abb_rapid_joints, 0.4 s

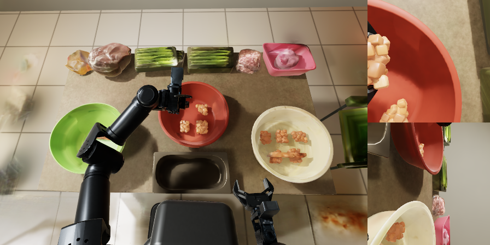R joints 72 -8 -6 -151 -8 5 3, 253 -230 122, 95 12 -28, 12 -99 -2, 107. L joints -60 18 -49 -71 127 57 86, 556 75 126, 35 -2 -94, -4 -100 0, 58. Camera 147 7 947, 37 4 -93, 6 -100 -2
T_ROB_R: MoveAbsJ [71.6,-7.8,-5.9,-151.3,-8.2,4.5,2.7], vmax, fine, tool0;
T_ROB_R: g_MoveTo 106.6;
T_ROB_L: MoveAbsJ [-60.1,18.4,-49.1,-70.9,126.5,57.0,85.6], vmax, fine, tool0;
T_ROB_L: g_MoveTo 58.3;

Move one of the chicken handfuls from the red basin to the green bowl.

T_ROB_L: MoveAbsJ [-64.6,31.3,-54.1,-81.0,137.8,65.7,82.3], vmax, fine, tool0;
T_ROB_L: g_MoveTo 51.3;
